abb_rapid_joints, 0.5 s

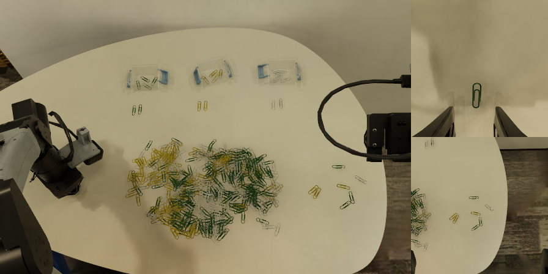R joints -14 78 98 -85 -5 -12, 273 -281 293, 43 -1 -90, -1 -100 0, 98. L joints 20 102 65 -53 -1 64, 287 338 33, 0 1 -100, -69 -73 -1, 34. Camera 3 -5 853, 44 4 -90, 2 -100 -4
T_ROB_R: MoveAbsJ [-13.6,77.8,97.6,-84.8,-5.5,-11.9], vmax, fine, tool0;
T_ROB_R: g_MoveTo 98.0;
T_ROB_L: MoveAbsJ [20.5,101.9,65.2,-53.1,-1.0,63.6], vmax, fine, tool0;
T_ROB_L: g_MoveTo 33.5;

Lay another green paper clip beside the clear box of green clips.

T_ROB_R: g_MoveTo 98.2;
T_ROB_L: MoveAbsJ [21.1,102.9,61.9,-49.5,-0.2,66.4], vmax, fine, tool0;
T_ROB_L: g_MoveTo 34.1;
